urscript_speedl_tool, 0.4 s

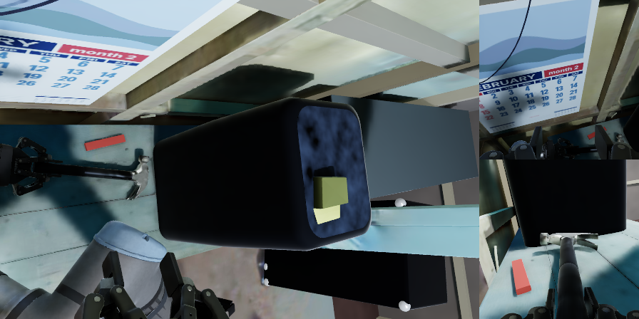R 244 1004 130, 98 18 4, 1 13 -99, 31. L 161 336 -40, 6 67 74, 100 1 -8, 54. Camera 1044, 63 76 16, 77 -64 0

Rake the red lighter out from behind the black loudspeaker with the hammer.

speedl(in_tool([-0.009, -0.001, 0.000, -0.02, -0.01, -0.12]), a=5) # right
rq_move(254) # right
speedl(in_tool([0.000, 0.000, 0.000, 0.00, 0.00, 0.00]), a=5) # left
rq_move(98) # left
